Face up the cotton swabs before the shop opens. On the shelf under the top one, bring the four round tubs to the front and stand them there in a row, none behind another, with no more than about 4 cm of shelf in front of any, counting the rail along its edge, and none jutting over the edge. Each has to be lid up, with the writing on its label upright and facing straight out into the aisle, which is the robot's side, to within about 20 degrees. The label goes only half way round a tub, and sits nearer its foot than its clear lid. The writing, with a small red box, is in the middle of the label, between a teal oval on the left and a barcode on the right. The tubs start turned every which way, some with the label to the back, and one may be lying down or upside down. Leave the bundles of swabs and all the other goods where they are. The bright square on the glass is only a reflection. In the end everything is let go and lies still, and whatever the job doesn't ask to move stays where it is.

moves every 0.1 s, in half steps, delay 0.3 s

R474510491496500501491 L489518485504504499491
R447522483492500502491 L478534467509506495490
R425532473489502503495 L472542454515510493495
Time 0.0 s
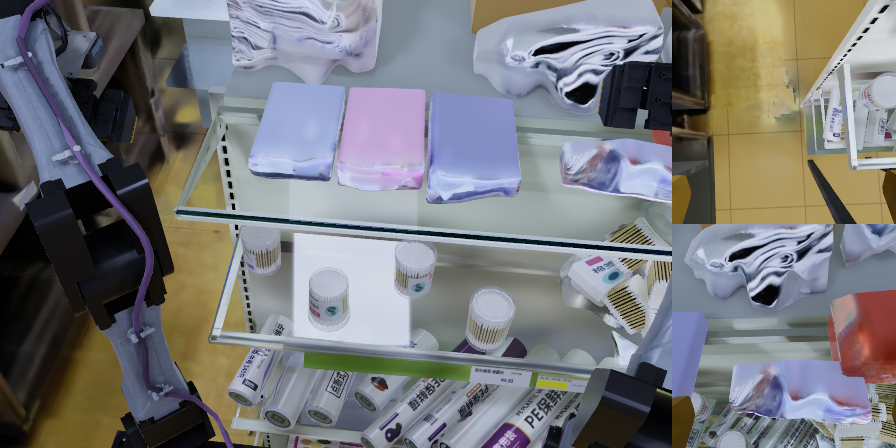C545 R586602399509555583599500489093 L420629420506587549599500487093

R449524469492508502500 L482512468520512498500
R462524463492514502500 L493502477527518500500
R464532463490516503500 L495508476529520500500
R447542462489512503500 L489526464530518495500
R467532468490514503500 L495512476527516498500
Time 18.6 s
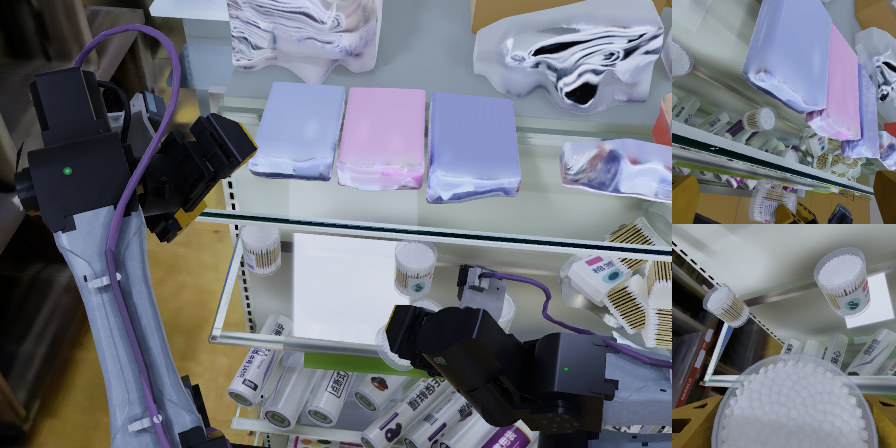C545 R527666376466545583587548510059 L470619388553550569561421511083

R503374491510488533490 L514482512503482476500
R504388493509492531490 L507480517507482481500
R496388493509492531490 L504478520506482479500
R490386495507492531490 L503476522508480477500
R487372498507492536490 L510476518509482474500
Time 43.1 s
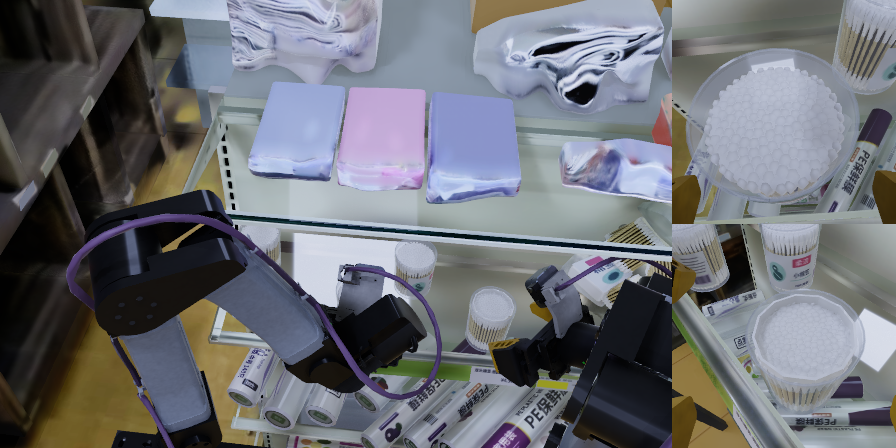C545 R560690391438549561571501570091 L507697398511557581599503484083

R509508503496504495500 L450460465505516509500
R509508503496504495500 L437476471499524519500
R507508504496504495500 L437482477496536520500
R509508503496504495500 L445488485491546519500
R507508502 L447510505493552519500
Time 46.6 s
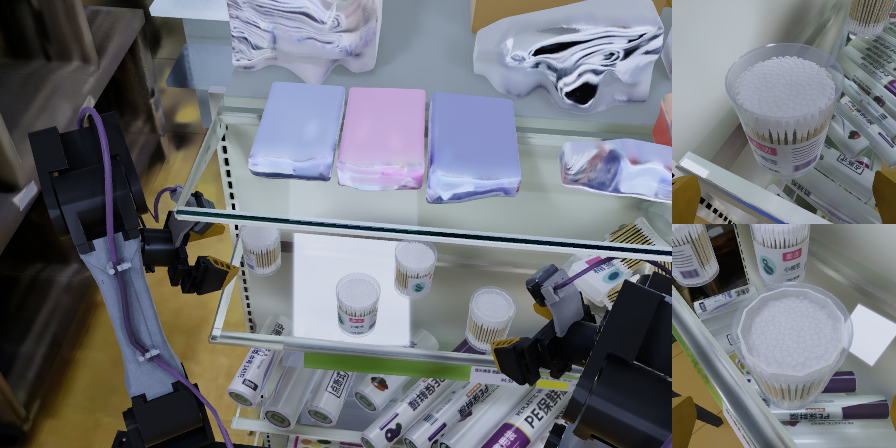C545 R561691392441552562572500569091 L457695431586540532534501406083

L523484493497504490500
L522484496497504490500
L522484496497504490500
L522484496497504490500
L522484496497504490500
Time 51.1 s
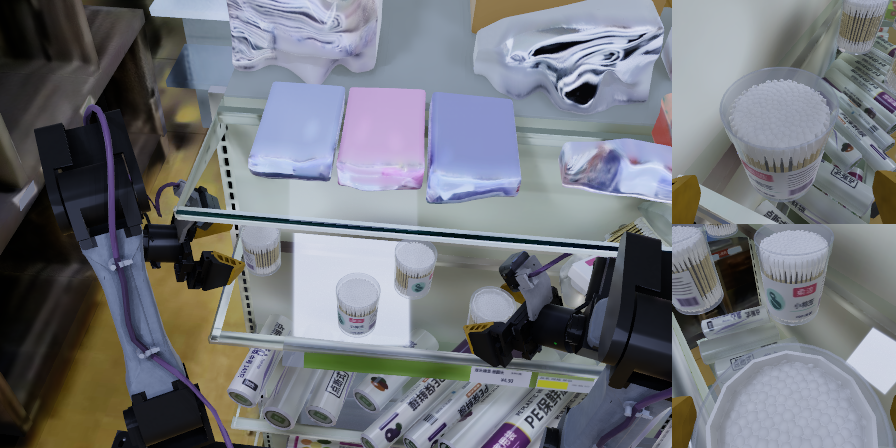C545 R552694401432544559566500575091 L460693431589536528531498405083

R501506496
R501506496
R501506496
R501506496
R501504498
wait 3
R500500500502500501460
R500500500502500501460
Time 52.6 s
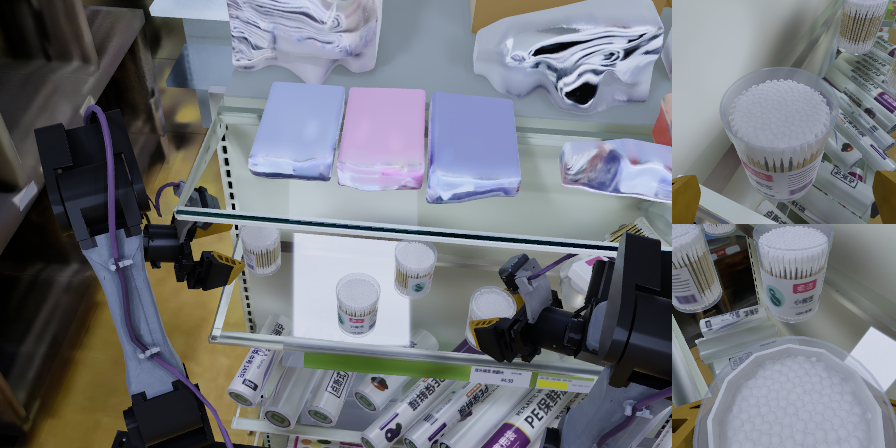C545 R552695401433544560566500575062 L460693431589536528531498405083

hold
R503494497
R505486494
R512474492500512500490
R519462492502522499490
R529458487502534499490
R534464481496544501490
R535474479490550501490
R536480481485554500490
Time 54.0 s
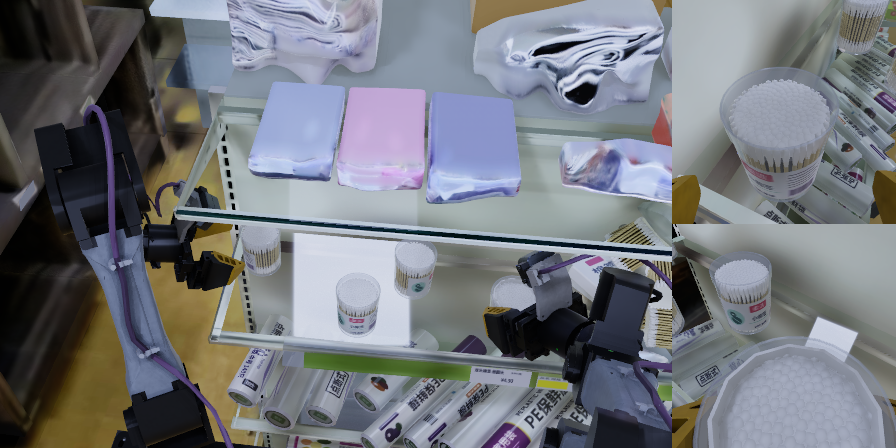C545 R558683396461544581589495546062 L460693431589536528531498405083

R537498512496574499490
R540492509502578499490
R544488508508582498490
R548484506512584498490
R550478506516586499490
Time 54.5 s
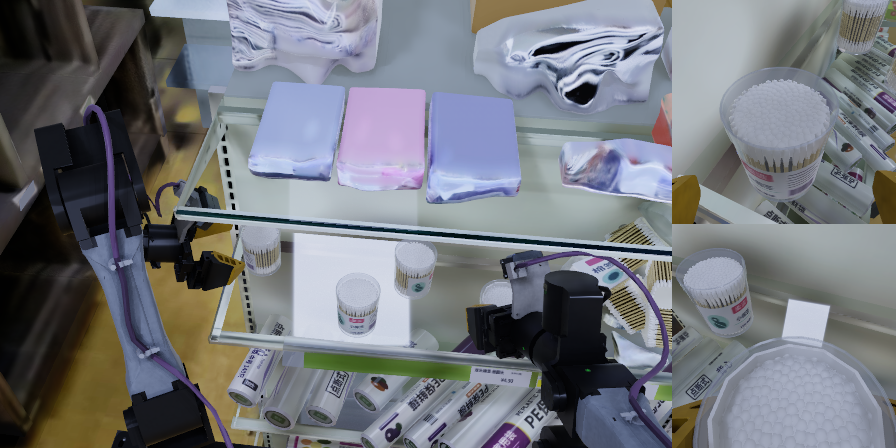C545 R555685396484551585598498520062 L460693431589536528531498405083

R548462513523586499490
R540444523530584503490
R532434536535582504490
R527438540535580506490
R526460536530574503490
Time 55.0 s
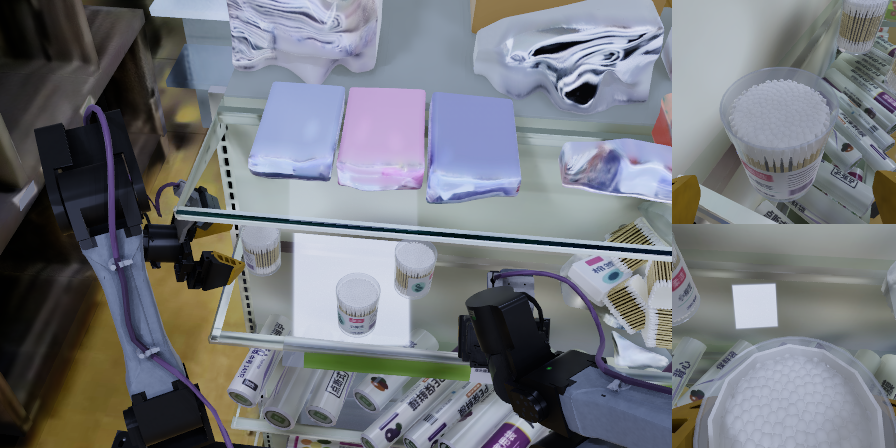C545 R557691393515556581599492488062 L460693431589536528531498405083

R528482529525568501490
R527480519523548499490
R524484511520538498490
R521486506520530496490
R517490509517528493490
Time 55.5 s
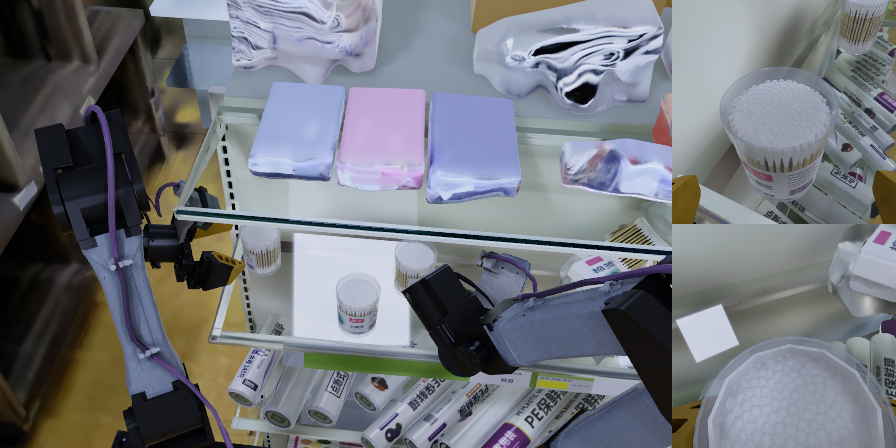C545 R558691399546552572586494450062 L460693431589536528531498405083

R516488510514522492490
R513482509514516492490
R511482507512510490490
R511486507507508489490
R508490506505506490490
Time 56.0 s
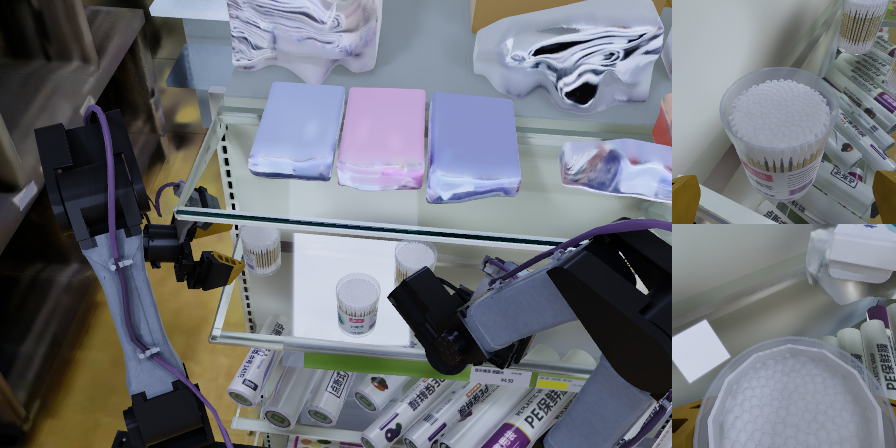C545 R560694399555549568578499438062 L460693431589536528531498405083

R508494506505504490490
R506498505503504491490
R506498505502504491490
R505498503500502494490
R504496501
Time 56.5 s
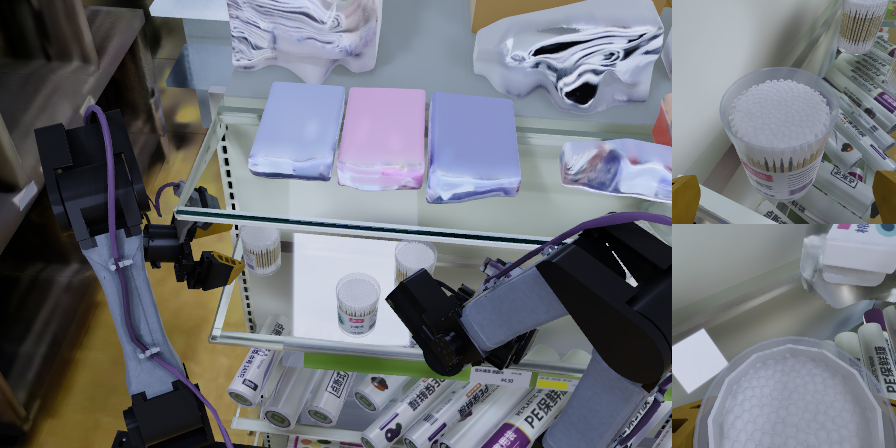C545 R561694400558546568576500435062 L460693431589536528531498405083

R504496501
R504498501
R504498501
R504498501
R504498501
R504496501
R504498501
R502498499
R502498499
R502498499
R504498501
R504496501
R504498501
R502498499
hold
R502498499
R504496501
R504496501
R504498501
R502498499
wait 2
R504498501498502494531
R504496501498502494531
R502496501499502496520
R501490502
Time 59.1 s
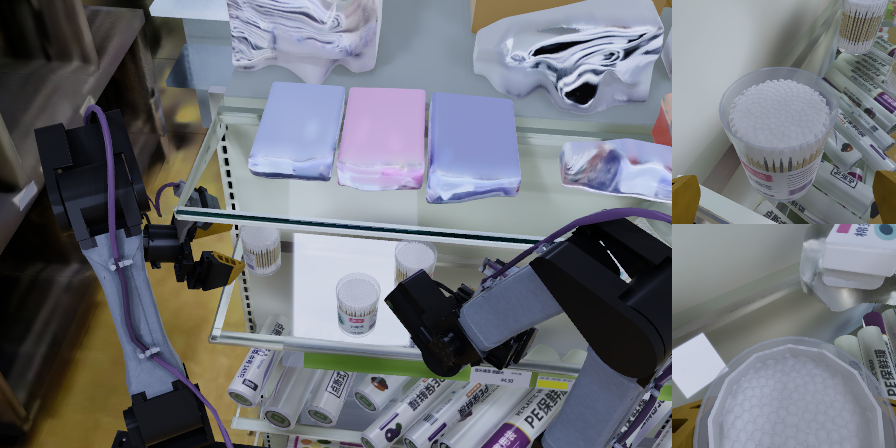C545 R561695400558545568576500435071 L460693431589536528531498405083

R501490504
R501490504
R501490504
R499490502
R496490499
R493490496
R489488491
R483486486
R483482480
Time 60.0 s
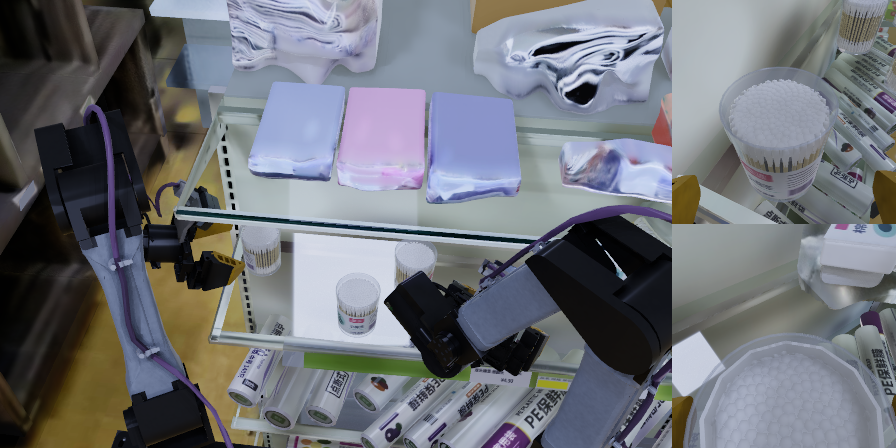C545 R561695400559545567575499434091 L460693431589536528531498405083

R486480475
R487478471503504495500
R488478466502504493500
R485468458498496492500
R486458454493488492500
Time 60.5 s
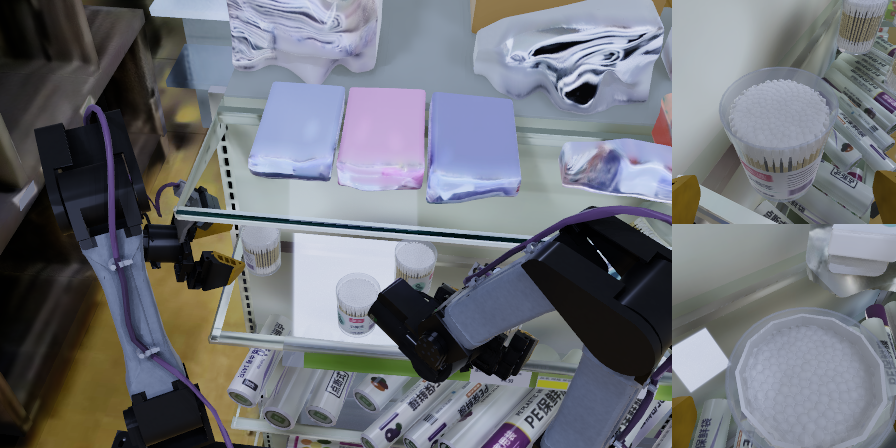C545 R555694397557547568576501436091 L460693431589536528531498405083

R496454457487476491500
R502450464482468495500
R511462467477460494500
R517480466469452488500
R514494469468446485500
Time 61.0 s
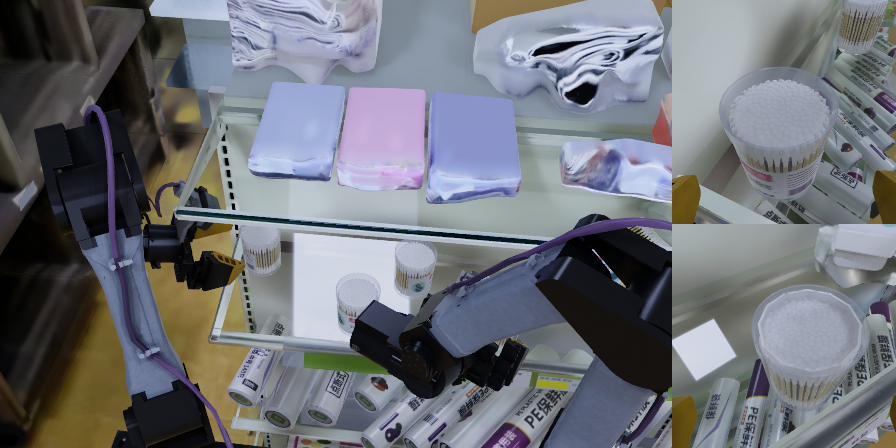C545 R550688391548549573583502444091 L460693431589536528531498405083

R509498474471444486500
R506502479474444489500
R504504484476442490500
R501506489481440493500
R496506495484436494500
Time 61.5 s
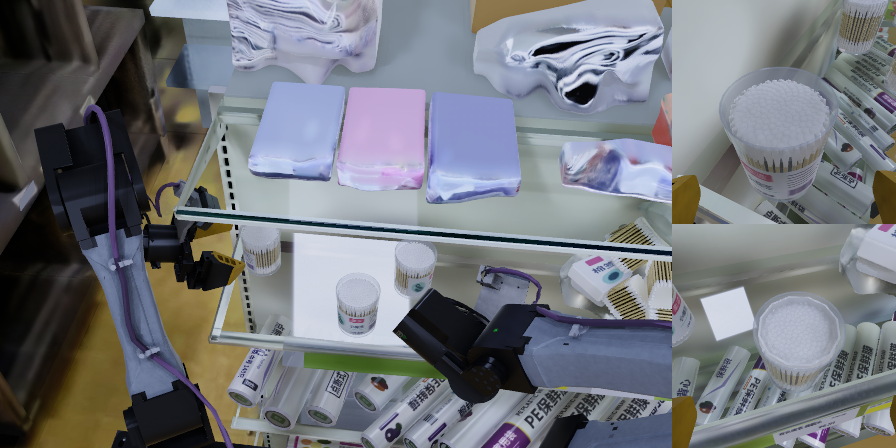C545 R553684385527559576595495469091 L460693431589536528531498405083

R492508502489432497500
R488506508493428498500
R483504513500424500500
R476498518506420505500
R473490521516418510500
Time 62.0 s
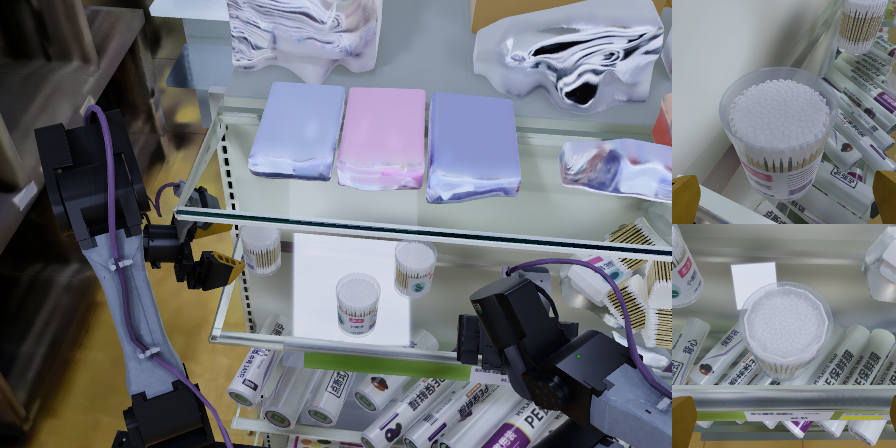C545 R558684384509566575600494493091 L460693431589536528531498405083

R470482519524416511500
R470486519532414515500
R470490517536412516500
R471490521543416518500
R472482525548422515500
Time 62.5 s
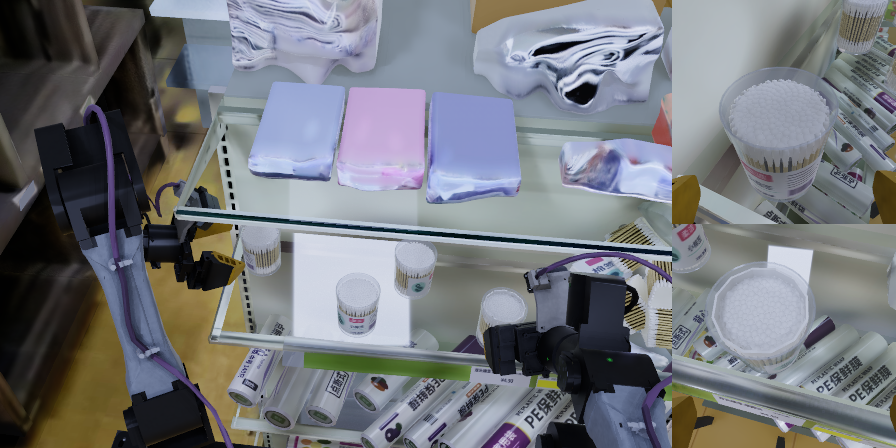C545 R566689386484569570597499522091 L460693431589536528531498405083

R475468526553436509500
R482460530554448505500
R494452535552460501500
R503456537548468500500
R504462534542472502500
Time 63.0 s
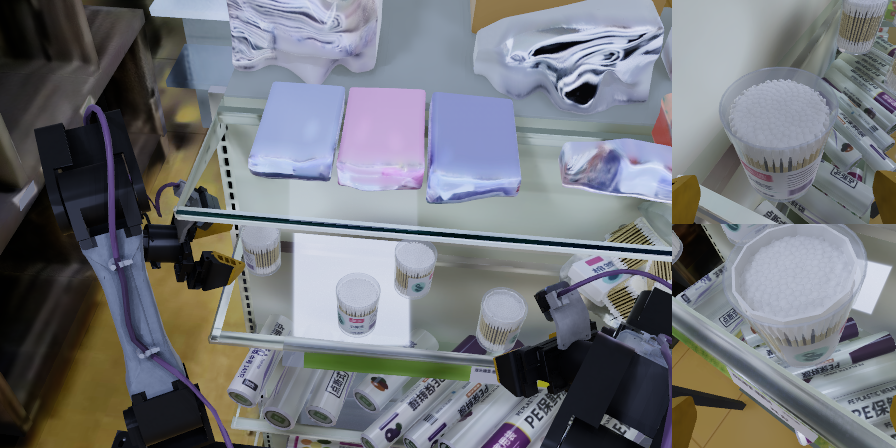C545 R564696385451561563584513553091 L460693431589536528531498405083

R505468530539474505500
R504470526535478504500
R503468522530484503500
R499464517528490502500
R500466515524492503500
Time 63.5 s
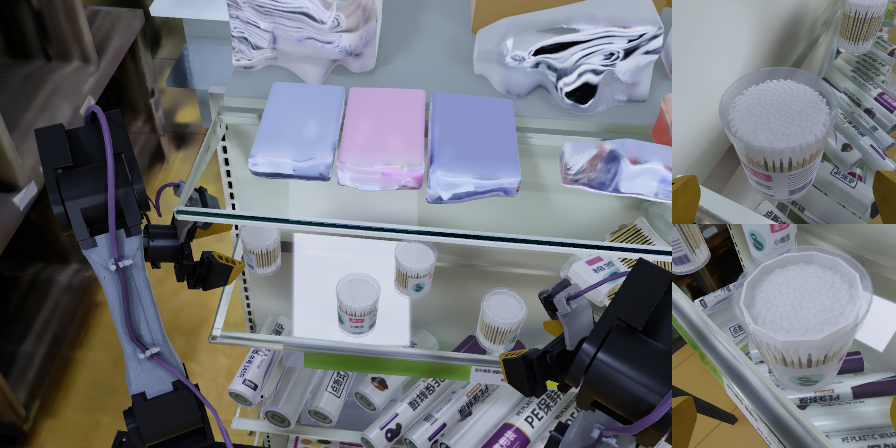C545 R565696389441552562575508565091 L460693431589536528531498405083

R500468515520494504500
R500470513518496505500
R500470513516496506500
R500470513516496506500
R500470513516498506500
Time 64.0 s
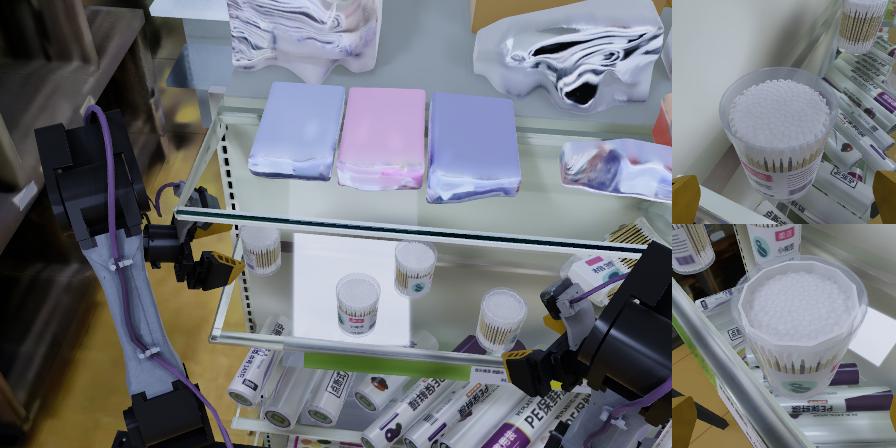C545 R565695389439549562573504568091 L460693431589536528531498405083

R500470513516498506500
R500470513514498506500
R497472511514498506500
R497472511514498506500
R497472511514498506500
R497472509514498506500
R497472509512498507500
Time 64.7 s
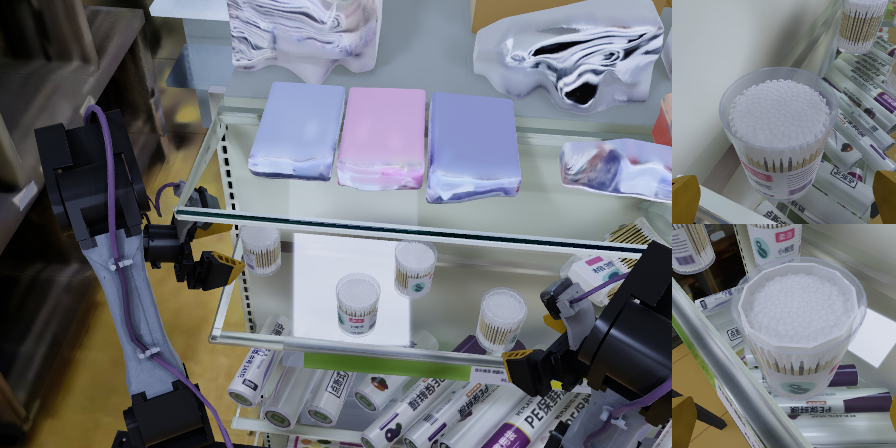C545 R565695390439549562573503569091 L460693431589536528531498405083

R497472509512498507500
R497472509512498507500
R497472509512498507500
R497472509512498507500
R498474509512498507500
R498474509512498505500
R498476509512498505500
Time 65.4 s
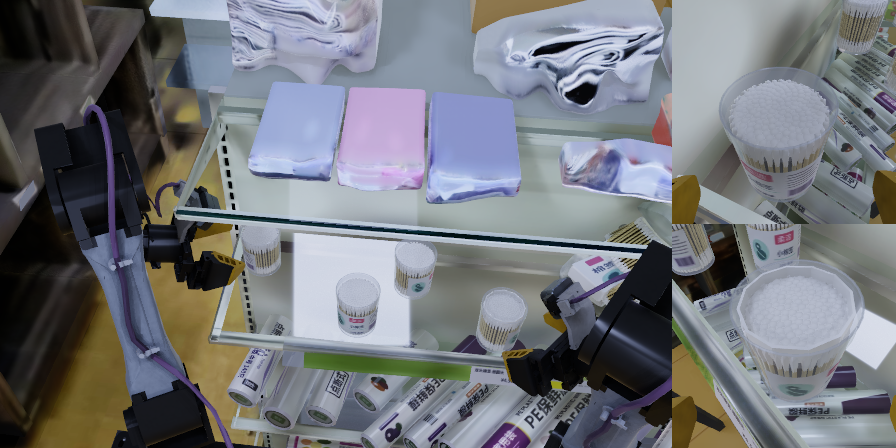C545 R565695390439549563573502569091 L460693431589536528531498405083

R501476510512498505500
R501476510511498503500
R501476510511498503500
R497478518503488497500 L519502507497500509500
R493478525497478490500 L538504514495500518500
R481486533495480491500 L548506521498500520500
R468504524493488496500 L537502533503498518500
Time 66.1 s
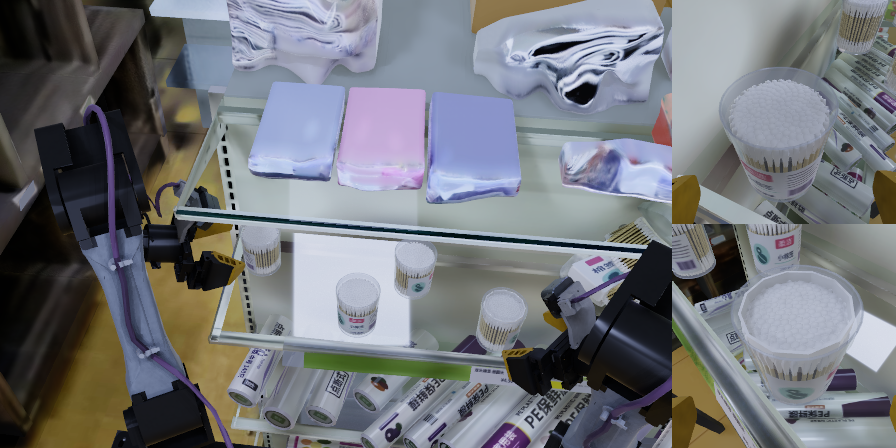C545 R565694390439548563572501569091 L460694431589536528531497405083

R471514509492496500500 L513502536507494515500
R479514513 L505506532505492511500
R483512513 L504504528507492510500
R479514515 L508500527509494510500
R485512513 L506496527511496509500
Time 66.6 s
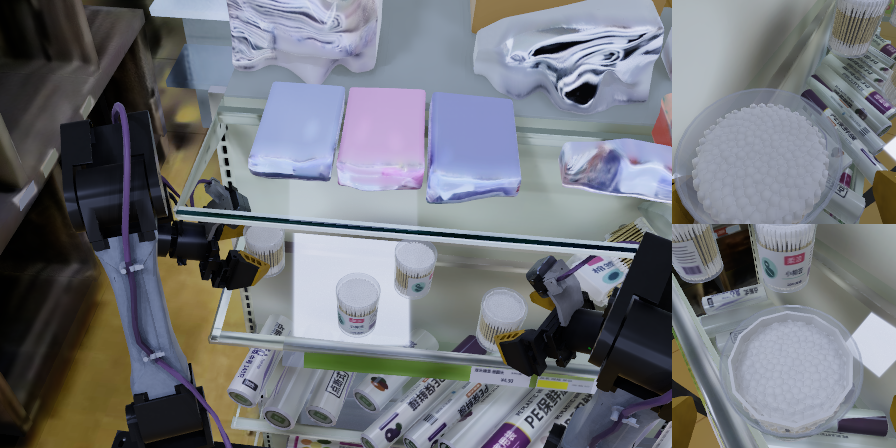C545 R562692396435551556565499576091 L470696431588541524529493405083

R487510512 L498492528511496509500
R486508510 L492490523511496509500
R484510509 L492490521511496509500
R484510509 L491490519511496509500
R489510505 L491490519511498509500
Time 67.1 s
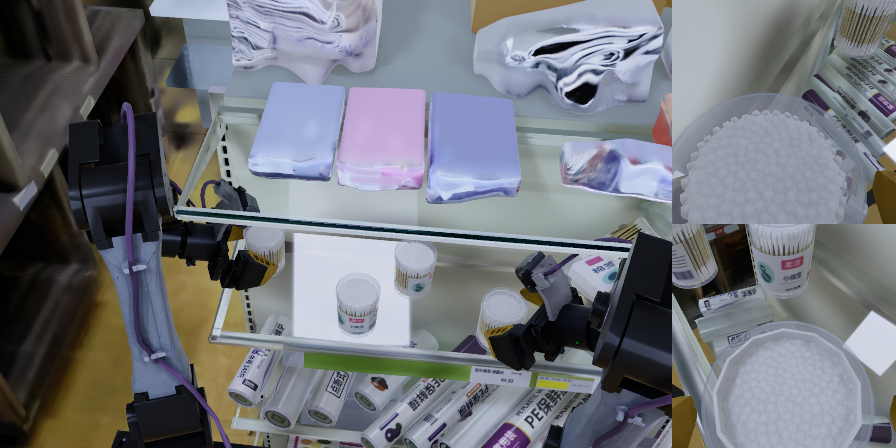C545 R559693399435551556565499576091 L472697432588541524530492405083

R495506504 L493490517511498509500
R496506501 L493490517511498509500
R495506497 L493490517511498509500
R495506497 L493490517511498509500
R494508495 L493490517511498509500
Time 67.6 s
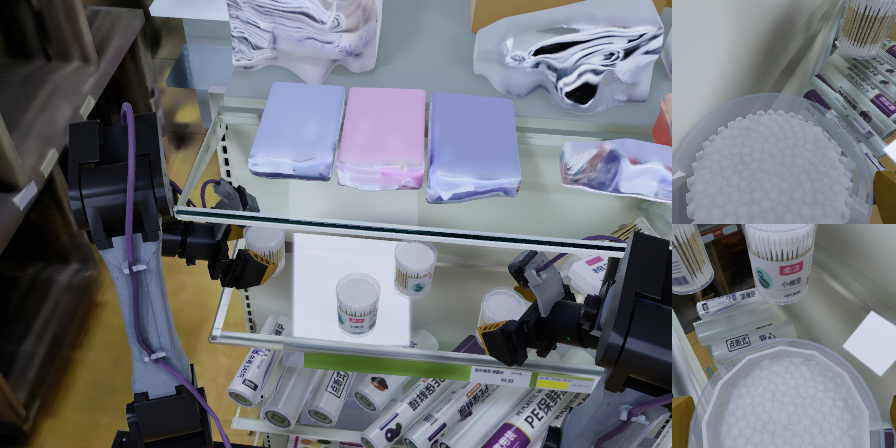C545 R557694401436551557566500575091 L472697433588541525530492405083

R494508495 L494490514511498507500
R494508495 L495494510506498507500
R494508493 L497500505
R494506493
R494504495
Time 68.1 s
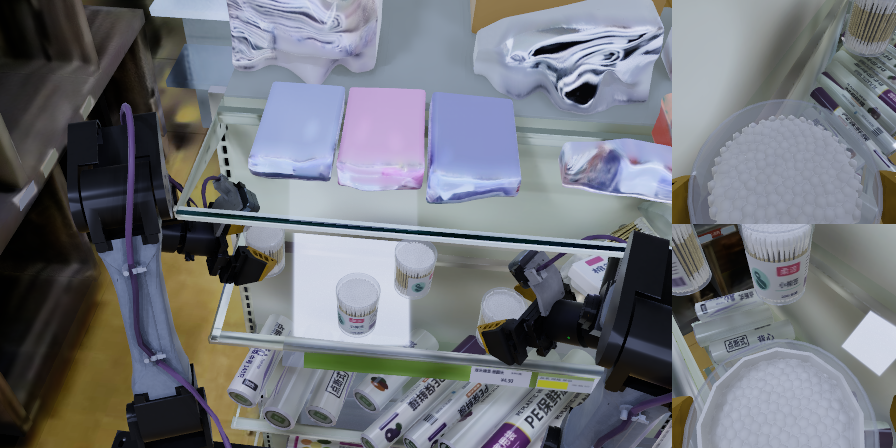C545 R557694401436551557566500575091 L471696434586543527531497405083

R497504497
R497504497
R497504497
R497502497
R497502497
R498502499
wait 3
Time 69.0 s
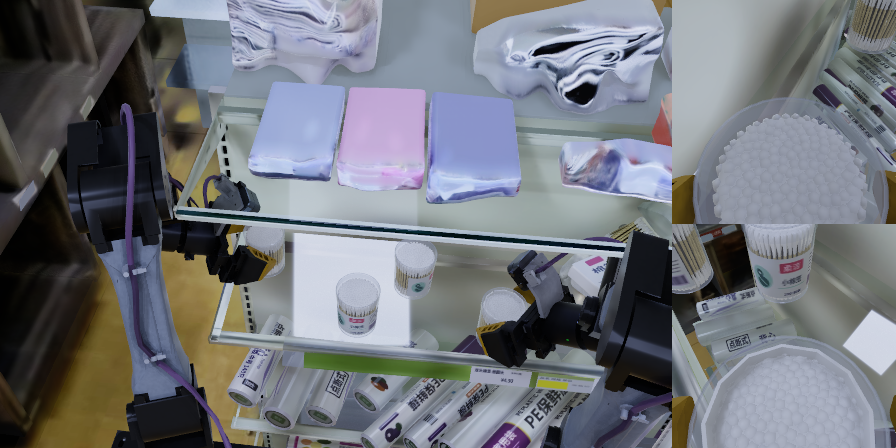C545 R557695400436551557566500575091 L471696434585544527532497405083

hold
hold
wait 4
R499500498500500500460
R499500498500500500460
R500500500500500500477
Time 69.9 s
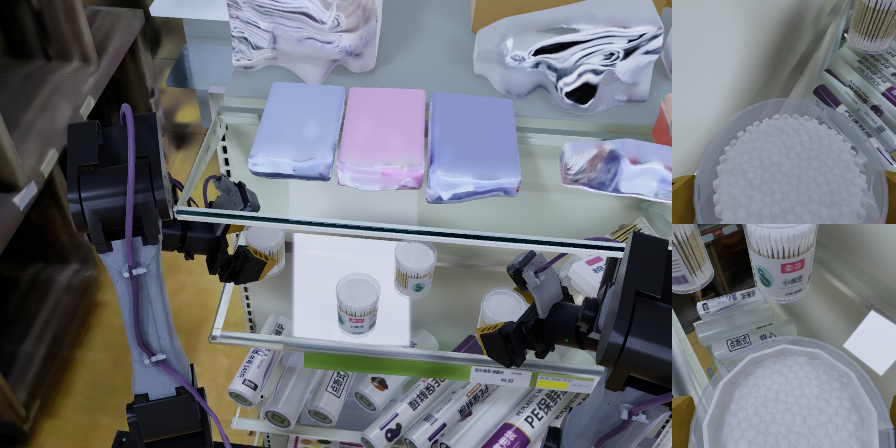C545 R557695400435551556566500575091 L471696434585544527532497405083

R500500500500500500488
R500500500500500500488
R500500500500500500488
hold
hold
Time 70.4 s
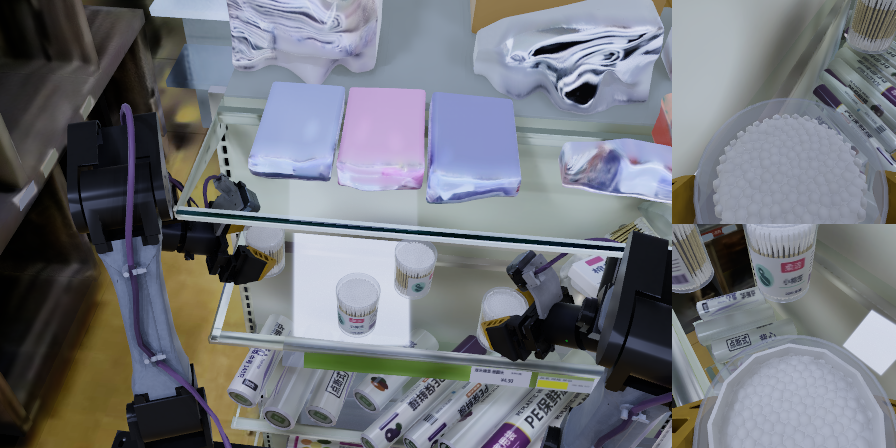C545 R557695400436552556566500575062 L471696434585544527532497405083

R501492498
R503486497
R507480494502506501490
R508474493504510501490
R510470493509514502490
R513472496509516502490
R519468492511528503490
R522460491515538500490
R528456496512548498490
R535454504508554498490
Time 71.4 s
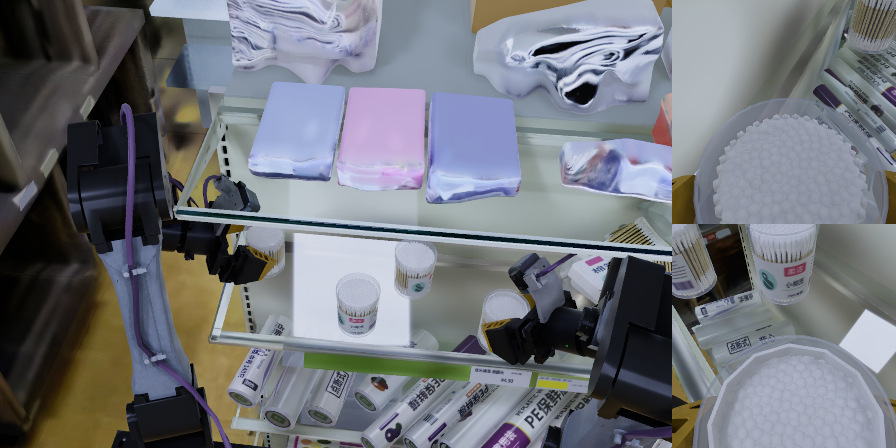C545 R557693397439550561571500570062 L471696434585544527532497405083

R538462514500558500490
R535474510494558502490
R534488509489562505490
R540496507487566506490
R542496508489568505490
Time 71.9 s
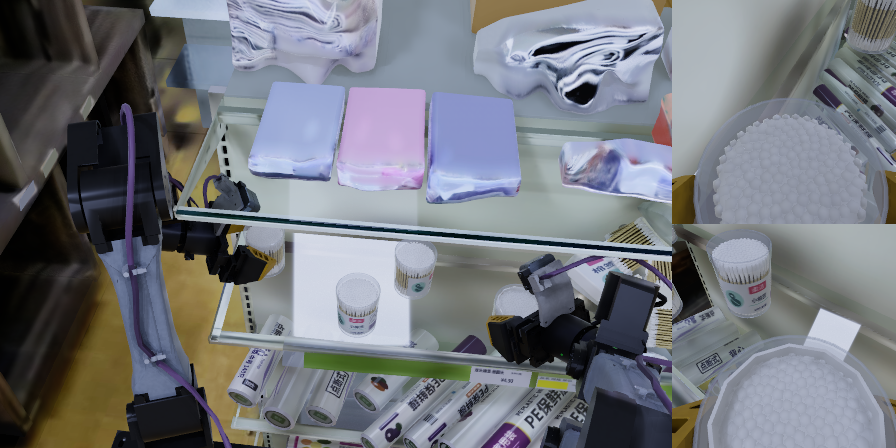C545 R560685396461547579588494547062 L471696434585544527532497405083

R547492511492572502490
R550490512498574501490
R552486513502576499490
R556480512508578500490
R557476510512578498490
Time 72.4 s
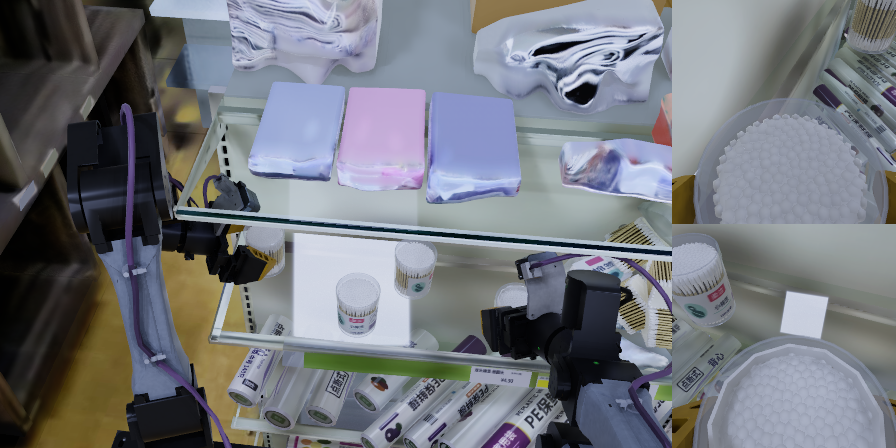C545 R561687396482554582598500522062 L471696434585544527532497405083

R555472509514580498490
R552468507516580497490
R549458510522580496490
R549446517528580496490
R549444517532578495490
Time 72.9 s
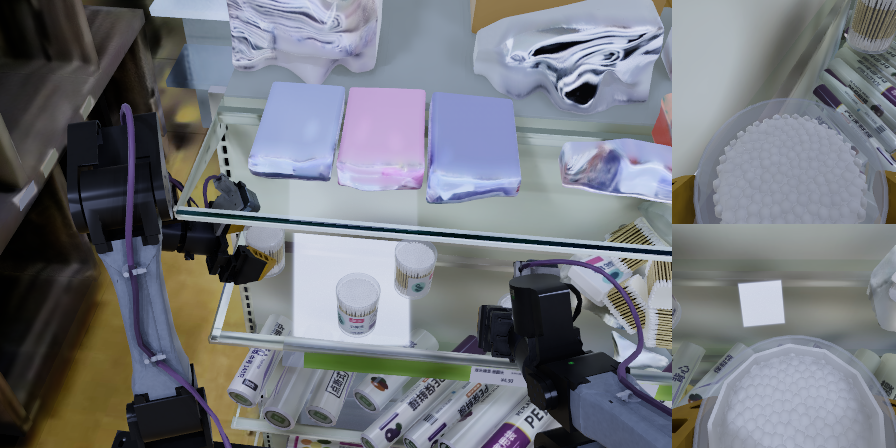C545 R563692394514560579599497485062 L471696434585544527532497405083

R552450512531578493490
R557454510529574493490
R560454513529572493490
R561460521525566494490
R558466524519560494490
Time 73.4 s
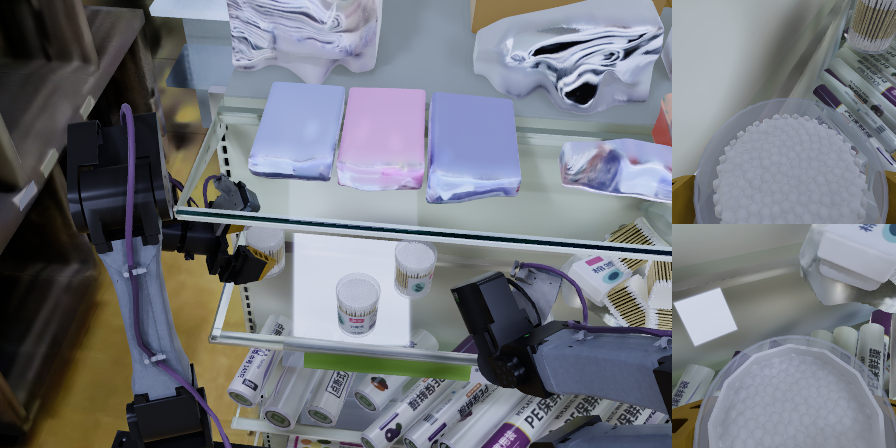C545 R569693394546557568585493448062 L471696434585544527532497405083

R550468520515546495490
R541474513513536494490
R538480507508530493490
R535486506506526492490
R530480508506522492490
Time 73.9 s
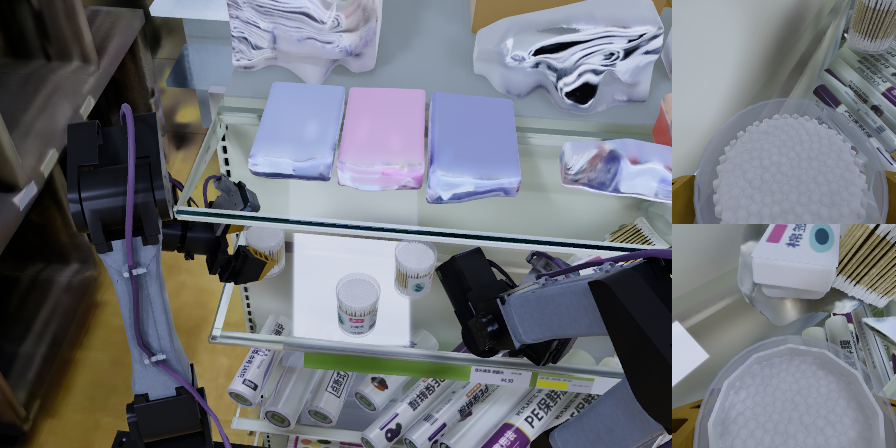C545 R575693397563555555566499425062 L471696434585544527532497405083

R523478508508516491490
R519480507507512489490
R519484507505508488490
R516488506503508489490
R516492504503506491490
